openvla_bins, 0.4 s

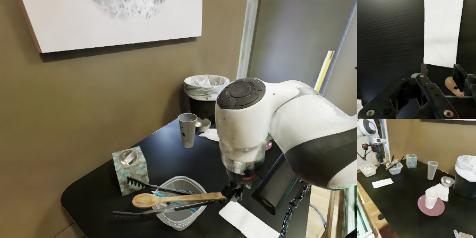R 181 202 487, 25 70 67, -72 60 -36, 40. Camera 568, -3 -89 -46

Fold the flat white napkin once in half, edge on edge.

128 124 124 123 127 131 117
